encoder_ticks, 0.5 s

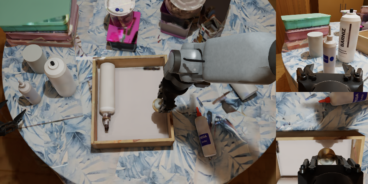R joints 56 72 -127 97 -98 16 24, 442 -90 122, 0 21 -98, -100 1 0, 46. L joints 78 -45 -42 -79 -30 -2 43, 477 416 90, 80 -47 -37, -50 -87 1, 80. Camera 111 2 1066, 38 -2 -93, -5 -100 0
2688,2872,608,3155,930,2233,2318,46,2931,1539,1574,1154,1705,2030,2539,80

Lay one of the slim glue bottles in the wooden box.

2620,2880,607,3127,920,2219,2280,1,2828,1510,1652,1200,1743,2043,2515,79
